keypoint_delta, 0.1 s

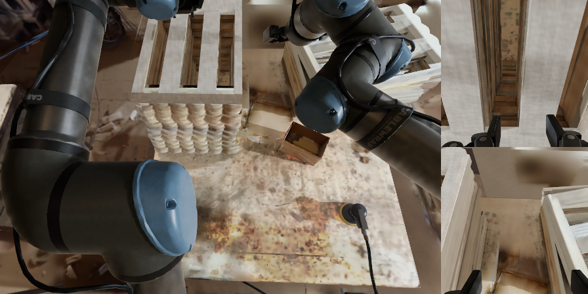R 175 481 534, 0 81 58, 100 -2 2, 88. L -118 476 647, -1 93 38, -100 0 -3, 49. Camera 832, -2 91 41, 100 2 0

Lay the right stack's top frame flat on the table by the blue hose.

R572503521498506487498505494 L563503482502498501493498506
